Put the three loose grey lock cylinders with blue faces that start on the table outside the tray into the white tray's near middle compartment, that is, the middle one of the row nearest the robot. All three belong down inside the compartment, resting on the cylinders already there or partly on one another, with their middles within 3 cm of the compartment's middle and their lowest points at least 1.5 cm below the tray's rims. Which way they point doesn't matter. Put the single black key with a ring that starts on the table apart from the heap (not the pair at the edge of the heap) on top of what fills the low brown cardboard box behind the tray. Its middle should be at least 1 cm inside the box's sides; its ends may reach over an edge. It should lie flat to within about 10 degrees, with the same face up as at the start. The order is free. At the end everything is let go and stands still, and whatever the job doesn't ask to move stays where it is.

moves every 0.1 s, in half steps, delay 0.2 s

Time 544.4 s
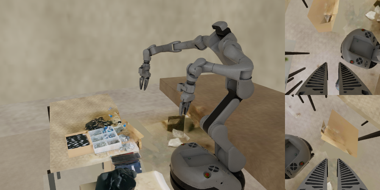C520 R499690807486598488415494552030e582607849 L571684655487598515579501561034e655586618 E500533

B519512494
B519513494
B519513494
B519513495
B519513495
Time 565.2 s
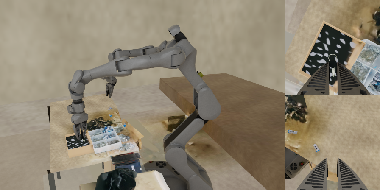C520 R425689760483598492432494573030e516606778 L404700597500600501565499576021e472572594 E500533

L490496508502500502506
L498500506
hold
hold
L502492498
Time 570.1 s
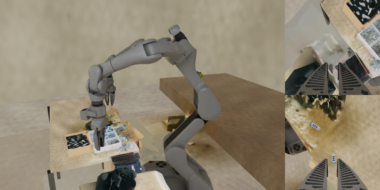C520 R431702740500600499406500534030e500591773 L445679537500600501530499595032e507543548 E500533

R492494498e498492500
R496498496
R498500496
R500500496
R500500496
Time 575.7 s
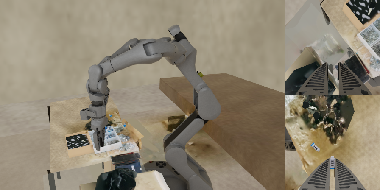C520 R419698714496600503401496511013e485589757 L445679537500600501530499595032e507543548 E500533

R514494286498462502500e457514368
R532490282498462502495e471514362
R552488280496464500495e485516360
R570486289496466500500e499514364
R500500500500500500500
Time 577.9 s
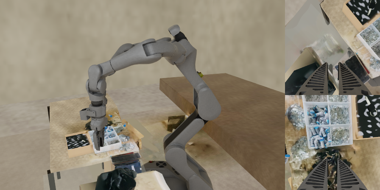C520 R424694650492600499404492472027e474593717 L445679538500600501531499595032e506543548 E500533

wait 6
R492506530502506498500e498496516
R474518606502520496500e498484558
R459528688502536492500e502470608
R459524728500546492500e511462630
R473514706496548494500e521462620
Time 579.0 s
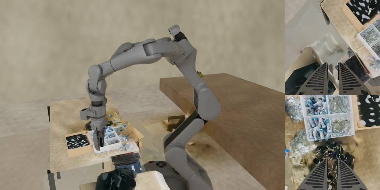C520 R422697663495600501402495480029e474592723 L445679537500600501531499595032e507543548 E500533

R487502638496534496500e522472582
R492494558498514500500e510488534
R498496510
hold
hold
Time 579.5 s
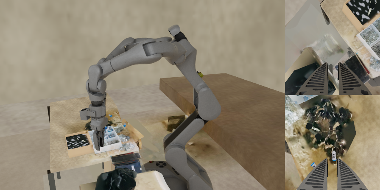C520 R418700698499600501400499506029e477585745 L445679538500600501531499595032e506543548 E500533

hold
R496510498500498500500
R492522498500494500500
R492532498500490500500
R494534498500488500500
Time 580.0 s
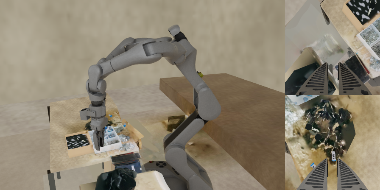C520 R416701698498600500400498505029e477586744 L445679538500600501531499595032e506543548 E500533

R498526500500492500500
R502526500
R502530502
R504522502
R504520502
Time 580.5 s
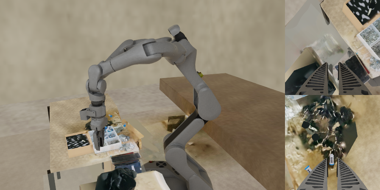C520 R415707697498600500400498500029e477589743 L445679538500600501531499595032e506543548 E500533

R502520504
R502520504
R502516502
R502512502
R500508502
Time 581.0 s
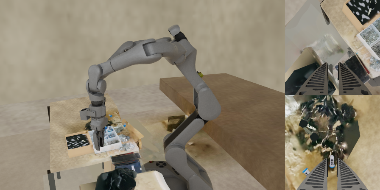C520 R416710697498600500400498500029e478591742 L445679538500600501531499595032e506543548 E500533

R500506504502498500495
R502506504502498500495
R502506502500498500490
R502506502500498500490
R502504502502500500490
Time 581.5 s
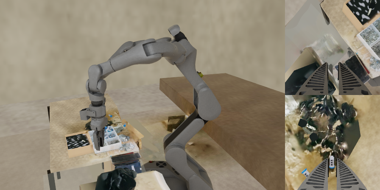C520 R415711697498600500400498500022e478592742 L445679538500600501531499595032e506543548 E500533

R502502502502500500493
R500502502500500500493
R500502502500500500495
R500502502500500500505
R500490502
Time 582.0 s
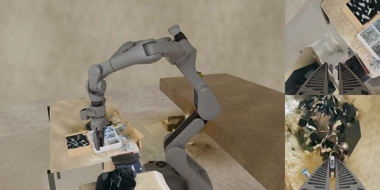C520 R416711697498600500400498499014e478592742 L445679538500600501531499595032e506543548 E500533

R500478502
R500468502
R496476502
R498476500
R500470500
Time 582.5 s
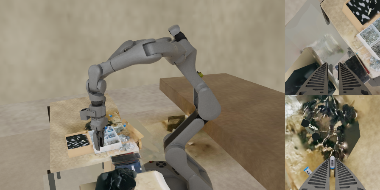C520 R416708697498600500400498499014e478590743 L445679538500600501531499595032e506543548 E500533

R498464500
R498476500
R498488500
R500496498
R500496498
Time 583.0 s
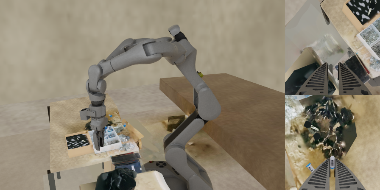C520 R416703698498600500400498499014e477587744 L445679538500600501531499595032e506543548 E500533

R500496498
R502496498
R500496500
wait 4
R500496482500496500500e496502488
R500490430502486502500e486504458
R505482364504474504500e476508416
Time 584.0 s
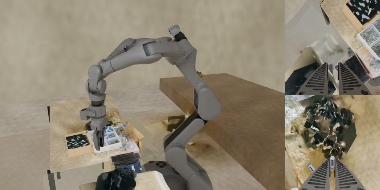C520 R416702696498600500400498499014e476587740 L445679538500600501531499595032e506543548 E500533

R527476306502464504500e476514382
R553470266500460506500e486518360
R583466250498458504500e501518348
R611464254496460502500e515518350
R619464284494464502500e526514366
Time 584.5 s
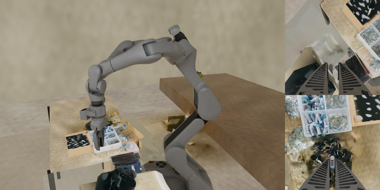C520 R422695655494600500404494474014e473588719 L445679538500600501531499595032e506543548 E500533

R611470332496472502500e530512396
R574482398498484502500e524508434
R534496456498494500500e510506472
R506502490
R498502498
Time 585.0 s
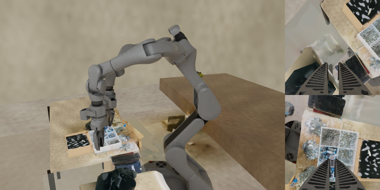C520 R446687613494600494412492453014e478591693 L445679537500600501531499595032e506543548 E500533

hold
hold
hold
R496502500
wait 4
R498512500500502500500
R496524498500506500500
R500530498500508500500
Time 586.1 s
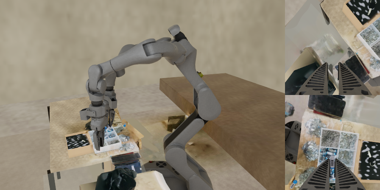C520 R445687613494600494412492453014e478592692 L445679537500600501531499595032e506543548 E500533

R500532502500508500500
R502522502
R500522502502506498500
R498528502500508498500
R500532500500508500500
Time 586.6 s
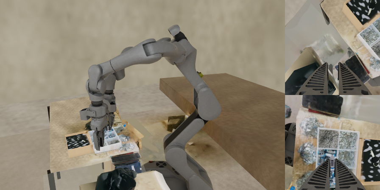C520 R444693612493600494409491459014e480596691 L445679537500600501531499595032e506543548 E500533

R500532500500508500500
R502520500
R504518502
R502520502
R502524502
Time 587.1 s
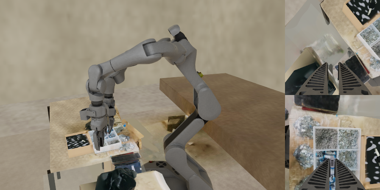C520 R444699612493600494407491464014e483600689 L445679537500600501531499595032e506543548 E500533

R504522498
R504520498
R502518498
R502516498
R504512498
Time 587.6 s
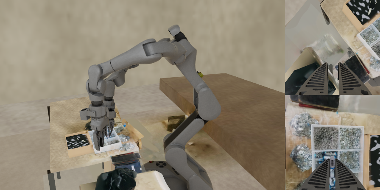C520 R443704613493600494407492464014e484602688 L445679537500600501531499595032e506543548 E500533

R504510498
R502506498
R502504498
R502504500
R502504500500498500514
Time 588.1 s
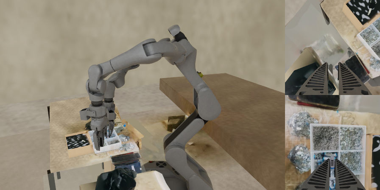C520 R443706613493600494407492464014e485604688 L445679537500600501531499595032e506543548 E500533

R502502500500498500506
hold
hold
hold
hold
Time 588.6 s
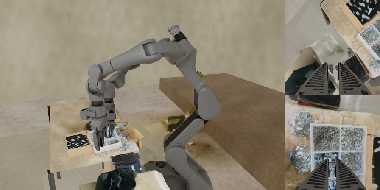C520 R444706613493600494407492464020e485604688 L445679537500600501531499595032e506543548 E500533

hold
R500492500
R500484500
R498474500
R498468502
R500472502
R502472502500502498505
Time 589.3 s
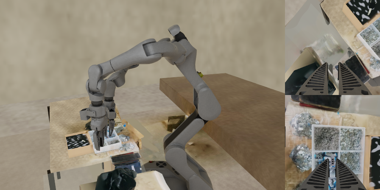C520 R444702612493600494408491463020e483602689 L445679537500600501531499595032e506543548 E500533

R502468502500502498505
R500466502
R502476502
R502476502500502498507
R502470500500502498507
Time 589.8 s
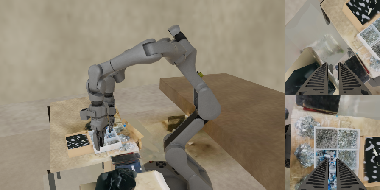C520 R443696612493600494408491463023e482598690 L445679537500600501531499595032e506543548 E500533

R500466500
R502476502
R502488502
R504496502
R504496500
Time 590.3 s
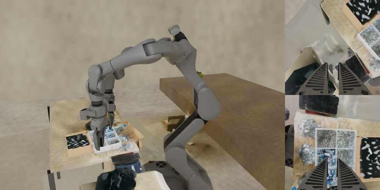C520 R443691612493600494408491463029e480595690 L445679537500600501531499595032e506543548 E500533

R504496500
R504496500
hold
hold
hold
hold
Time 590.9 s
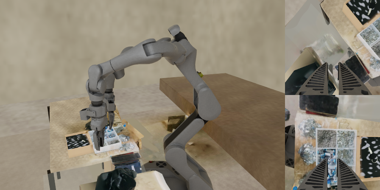C520 R444690612493600494407492463029e480594691 L445679537500600501531499595032e506543548 E500533

R488502514502498502500e496496506
R452508548506492508500e484488530
R412516598512484516500e470474564
R383518646514478518500e462456596
R379516687516476516500e461440624
R397514722516478510500e473428642
R439514738514480500500e489422652
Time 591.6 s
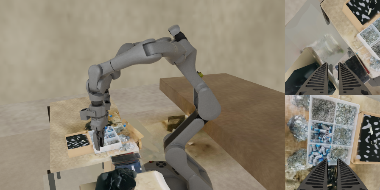C520 R426695636484599502414487451029e475588705 L445679537500600501531499595032e506543548 E500533

R485510734506486490500e511420654
R531508708498492484500e529424648
R567506668490496480500e543436632
R585504618486500480500e548450610
R578500572484502484500e544466580
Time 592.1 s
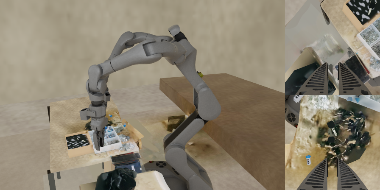C520 R422701694489599508420496440029e475571741 L445679537500600501531499595032e506543548 E500533

R552498532488502490500e530480548
R522496508494500496500e514492520
R506498498
R504502498
R504502500
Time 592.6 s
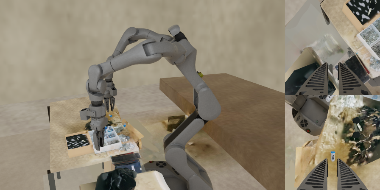C520 R435701708499600501419499441029e483564756 L445679538500600501531499595032e506543548 E500533

R504502500
R504502500
hold
hold
hold
hold
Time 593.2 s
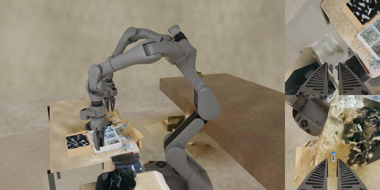C520 R436701708499600500420500440029e483565756 L445679538500600501531499595032e506543548 E500533

R498512498
R496524496
R498528494
R500528494
R500530496
R502526498
R502522498
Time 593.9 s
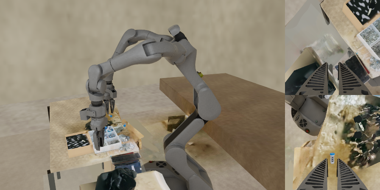C520 R435706708499600500420499441029e482567755 L445679538500600501531499595032e506543548 E500533

R502516498
R502512496
R500508496
R500506498
R500504498500500500495
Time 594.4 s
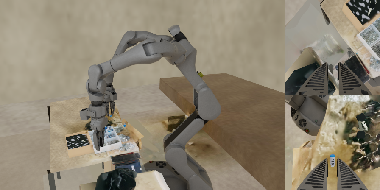C520 R435710708499600500420500440029e481570754 L445679538500600501531499595032e506543548 E500533

R500504496500500500495
R500504498500500500490
R500502498500500500490
R500502500500500500490
R500500500500500500493
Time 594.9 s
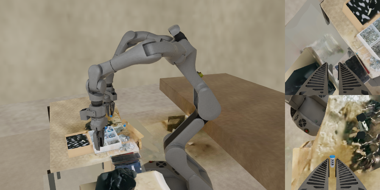C520 R435711708499600500420499440018e481570754 L445679538500600501531499595032e506543548 E500533

R500500500500500500493
R500500500500500500495
R500500500500500500505
R500488500
R500476500
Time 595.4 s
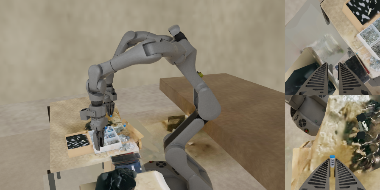C520 R435711707499600500420499440014e481570754 L445679538500600501531499595032e506543548 E500533

R498468500
R496472502
R498472502
R500468502
R500466502
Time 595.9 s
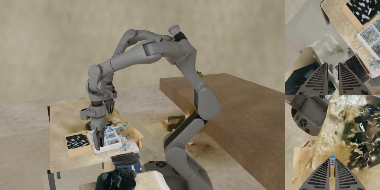C520 R435706707499600500420499440014e482567755 L445679538500600501531499595032e506543548 E500533

R498472502
R500484502
R500494502
R502496502
R502498502
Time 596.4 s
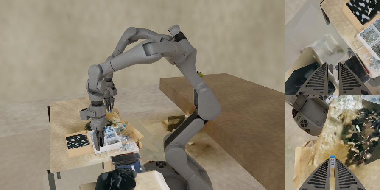C520 R435700707499600500420499440014e483564756 L445679538500600501531499595032e506543548 E500533

R502498502
R502498502
hold
hold
hold
hold
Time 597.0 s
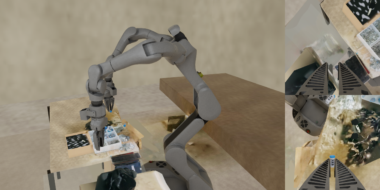C520 R435700707499600500420499440014e482564755 L445679538500600501531499595032e506543548 E500533

hold
R492500496502498502500e496502494
R468498478508496506500e482510470
R440494444512494512500e464522438
R430494406516494514500e454538406
R441494360514496514500e452554378
R469496316508500514500e461566358
R511496286502504508500e479576348
